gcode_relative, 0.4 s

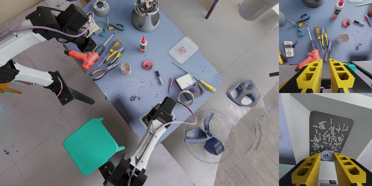R 362 -163 56, 0 0 -100, 28 -96 0, 30. L 298 296 233, 37 -3 -93, 11 -99 8, 16. Camera 279 -132 903, 11 16 -98, 83 -56 0

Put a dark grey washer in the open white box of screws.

T1 G91 G1 X-0.3 Y-0.3 Z-0.7 A-0.2 B0.1 C0.1 S45.5
T2 G91 G1 X0.0 Y0.0 Z0.0 A0.0 B0.0 C0.0 S15.3
